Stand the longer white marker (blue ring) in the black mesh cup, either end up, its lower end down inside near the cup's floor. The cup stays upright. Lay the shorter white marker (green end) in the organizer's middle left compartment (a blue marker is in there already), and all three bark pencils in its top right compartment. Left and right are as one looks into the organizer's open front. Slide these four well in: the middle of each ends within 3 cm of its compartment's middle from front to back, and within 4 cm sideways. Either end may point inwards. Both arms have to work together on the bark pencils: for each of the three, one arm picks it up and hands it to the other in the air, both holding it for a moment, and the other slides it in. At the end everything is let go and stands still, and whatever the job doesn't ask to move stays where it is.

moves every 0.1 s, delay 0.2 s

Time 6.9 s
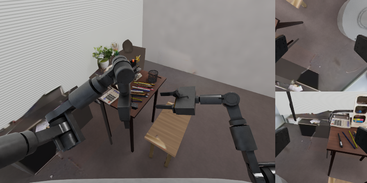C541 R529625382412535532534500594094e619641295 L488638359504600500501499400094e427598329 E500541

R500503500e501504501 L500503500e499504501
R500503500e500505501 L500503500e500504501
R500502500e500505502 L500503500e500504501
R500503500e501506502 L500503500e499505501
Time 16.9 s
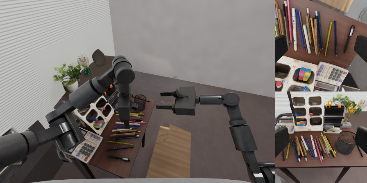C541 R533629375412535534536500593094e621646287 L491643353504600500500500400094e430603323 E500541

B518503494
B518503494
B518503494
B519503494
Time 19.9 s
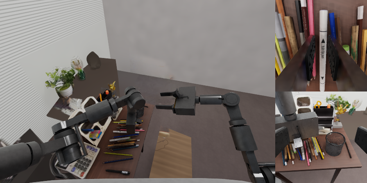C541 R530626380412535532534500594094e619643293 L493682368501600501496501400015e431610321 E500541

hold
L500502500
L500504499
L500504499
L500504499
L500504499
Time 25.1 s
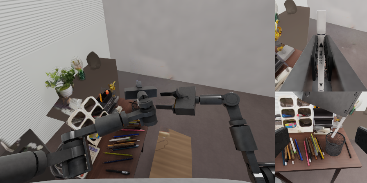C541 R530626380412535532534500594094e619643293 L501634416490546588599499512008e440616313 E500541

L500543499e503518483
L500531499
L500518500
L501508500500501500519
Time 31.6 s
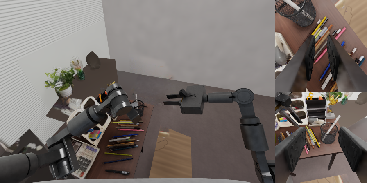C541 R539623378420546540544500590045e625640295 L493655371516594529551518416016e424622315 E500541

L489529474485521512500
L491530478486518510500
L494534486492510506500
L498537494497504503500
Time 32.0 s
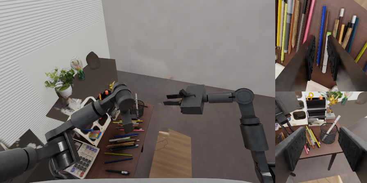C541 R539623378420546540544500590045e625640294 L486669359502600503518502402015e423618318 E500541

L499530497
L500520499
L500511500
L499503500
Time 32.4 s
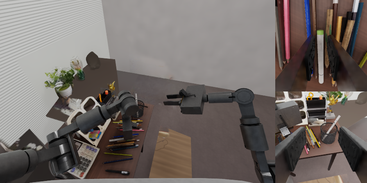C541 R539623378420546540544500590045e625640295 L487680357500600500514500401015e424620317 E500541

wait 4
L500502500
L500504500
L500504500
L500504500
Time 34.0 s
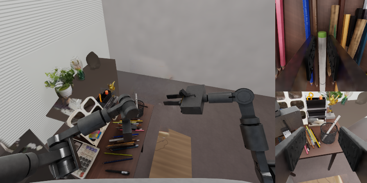C541 R539623378420546540544500590045e625640295 L486685358499600500515500401015e425622314 E500541

hold
hold
L500501500500500500490
L500502500500500500490
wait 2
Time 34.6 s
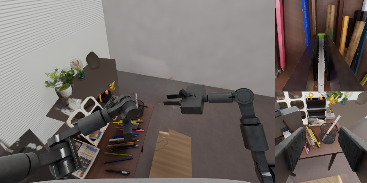C541 R539623378420546540544500590045e625640295 L487685358500600500514500401006e425622314 E500541

hold
L500501500500500500505
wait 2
L500501500500500500528
L500500500500500500528
L500500499500500500511
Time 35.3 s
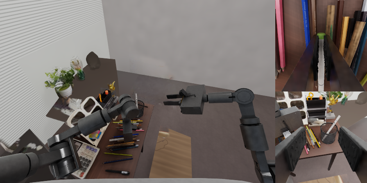C541 R539623378420546540544500590045e625640295 L487685358500600500514500401014e425622314 E500541

hold
L500499500
L500498500
L500498499500500500481
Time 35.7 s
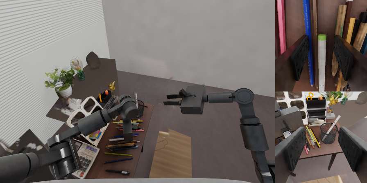C541 R539623378420546540544500590045e625640295 L487685358500600501514501401033e425622314 E500541

L500498497500500500481
L500499498500500500495
hold
hold
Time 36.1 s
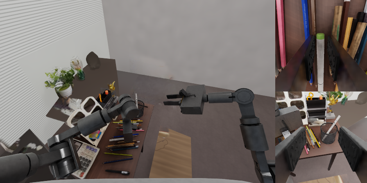C541 R539623378420546540544500590045e625640295 L487684357500600500514500401016e425623314 E500541

hold
L500502500
L500504500
L500504500
L500504500
L500504500
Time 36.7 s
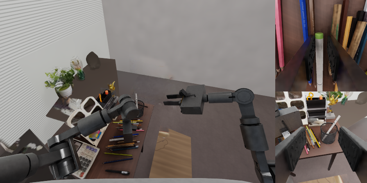C541 R539623378420546540544500590045e625640295 L487685357500600500514500401016e425623314 E500541

L500500500
L500500500
L500501500
L500499500
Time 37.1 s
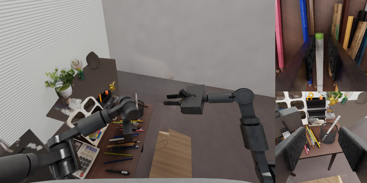C541 R539623378420546540544500590045e625640295 L487685357500600500514500401016e425623314 E500541

L499499499
L499498500
hold
hold
hold
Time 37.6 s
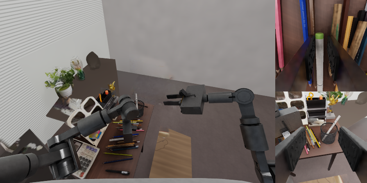C541 R539623378420546540544500590045e625640295 L487685357500600500514500401016e425623314 E500541

hold
L500501500500500500490
L500502500500500500490
hold
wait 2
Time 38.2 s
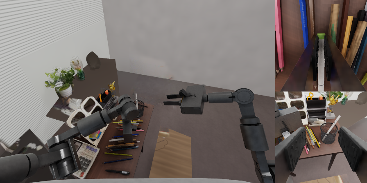C541 R539623378420546540544500590045e625640295 L487685357500600500514500401006e425623314 E500541

hold
hold
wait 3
L501493500
L500486500
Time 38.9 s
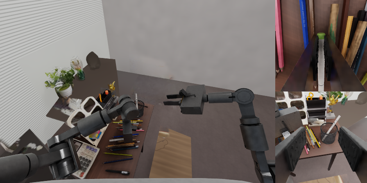C541 R539623378420546540544500590045e625640295 L487685357500600500514500401006e425623314 E500541

L499470498500502498500
L498456497499505495500
L494447494499512488500
L489443490499517483500
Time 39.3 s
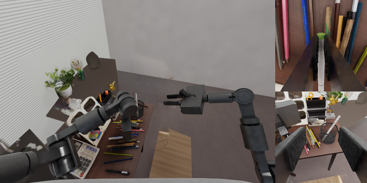C541 R539623378420546540544500590045e626640294 L486673356504600499511499401006e421621316 E500541

L480444491498518481500
L474445492498519481500
L465459498499515485500e453492508
L460471502499512488500e453493505
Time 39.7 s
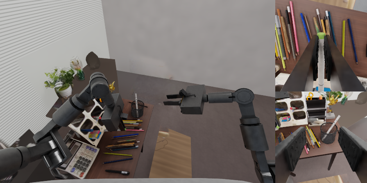C541 R539623378420546540544500590045e625640295 L479648351530595492481498402006e407619319 E500541

L468484503499507493500
L480493503499503496500
L491497502
L497500501
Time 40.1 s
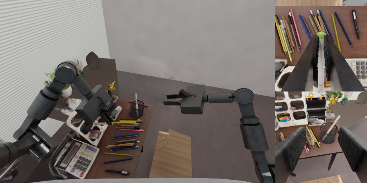C541 R539623378420546540544500590045e625640295 L466640352540591487470500405006e394617321 E500541

hold
hold
L495504502
L490507503
L482512506
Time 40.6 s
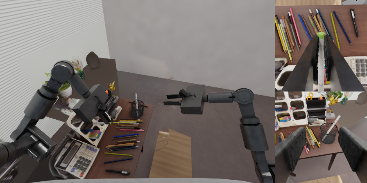C541 R539623378420546540544500590045e626640294 L464639353541590487469500405006e391617320 E500541

L476517508
L473519509
L472519509500499501505
L473518509
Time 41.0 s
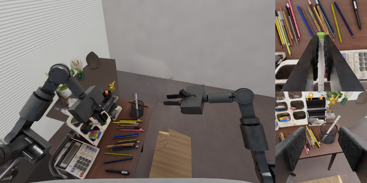C541 R539623378420546540544500590045e626640295 L456645355541590487468501405006e386619318 E500541

L474518508
L479515507
L484511505
L489508504
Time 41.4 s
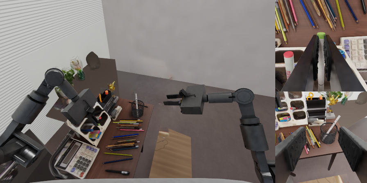C541 R539623378420546540544500590045e626640295 L445652359540591487469500405006e378621315 E500541

L491506503
L495503501500500500514
L498501500500500500513
hold
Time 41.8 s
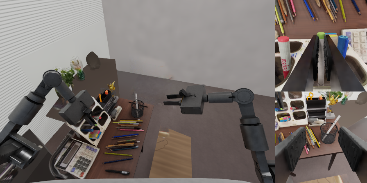C541 R539623378420546540544500590045e626640295 L440655360540591487469500405011e375621313 E500541

hold
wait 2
L499494501
L498488501
L506486498
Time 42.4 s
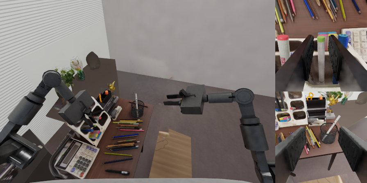C541 R539623378420546540544500590045e626640295 L440655360540591487469500405019e375621313 E500541

L515487495
L531495490
L544503486
L551509490501498502491
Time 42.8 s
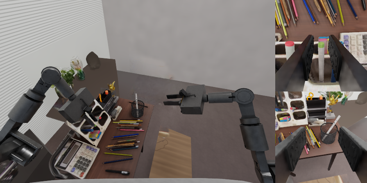C541 R539623378420546540544500590045e625640295 L446650359540591487470500405019e380620315 E500541

L554512496501497505491
L549517513502493511500
L544522527503489515500
L540522535503488517500
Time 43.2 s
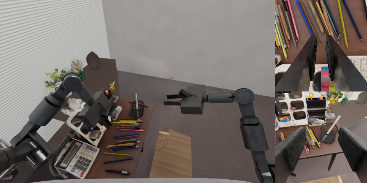C541 R539623378420546540544500590045e625640295 L467656358532594491476498403011e397619318 E500541

L535523540503488519500
L530525535503490516500
L525528529503491513500
L515531517502494507500e531481501
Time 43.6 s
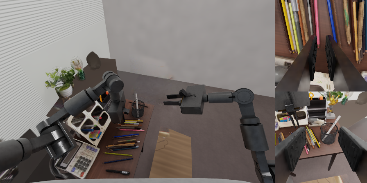C541 R539623378420546540544500590045e626640294 L483667374508600498494498400011e420609324 E500541

L508532506501498502500e513496498
L501526502
L501517500
L501509499
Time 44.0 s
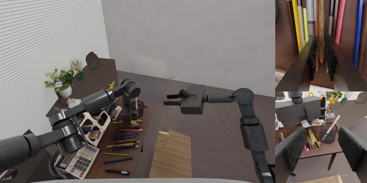C541 R539623378420546540544500590045e625640294 L486679379501600500501500400011e431603325 E500541

L500503500
hold
hold
hold
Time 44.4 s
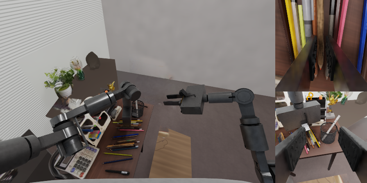C541 R539623378420546540544500590045e625640294 L486683379501600500500500400011e431604324 E500541

hold
L500501499
L500503499
L500504500
L500504499
L500505499
L500504499
L500503500
L500504500
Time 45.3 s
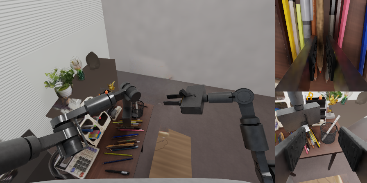C541 R539623378420546540544500590045e625640294 L486684379501600500501500400011e431604324 E500541

L500504500
L500504500
L500500500
L500500500
